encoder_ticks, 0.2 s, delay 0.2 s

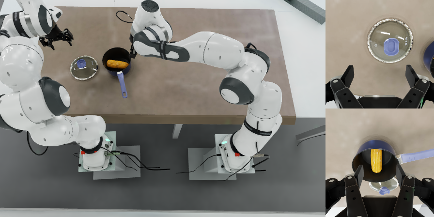R joints 44 21 7 -91 9 128 143, 436 189 202, 4 32 -95, -99 10 0, 59. L joints 4 -18 10 -128 3 113 -2, 445 556 222, 0 1 -100, 30 -95 0, 87. Camera -227 22 1171, 33 0 -94, 2 -100 1
2550,2288,2130,1014,2149,3509,3673,59,2092,1848,2158,587,2080,3334,2024,87

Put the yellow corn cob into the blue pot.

2548,2272,2130,995,2150,3509,3671,60,2092,1848,2158,587,2080,3334,2024,87
